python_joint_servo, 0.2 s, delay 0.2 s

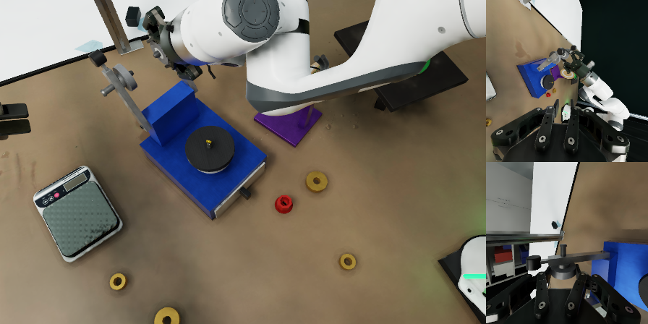R joints 37 28 -3 -101 -47 170 146, 664 -53 260, 66 26 -71, -66 -26 -71, 56. L joints 22 -7 -37 -127 -78 113 25, 496 179 396, 1 -91 -42, 1 -42 91, 30. Camera 136 4 788, 39 -18 -90, -42 -91 0
right.servo_j([0.645, 0.492, -0.060, -1.765, -0.822, 2.975, 2.555])
right.gripper.move(0.056)
left.servo_j([0.389, -0.115, -0.651, -2.214, -1.362, 1.978, 0.443])
left.gripper.move(0.030)

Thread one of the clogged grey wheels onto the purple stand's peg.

right.servo_j([0.659, 0.496, -0.066, -1.757, -0.829, 2.968, 2.572])
right.gripper.move(0.016)
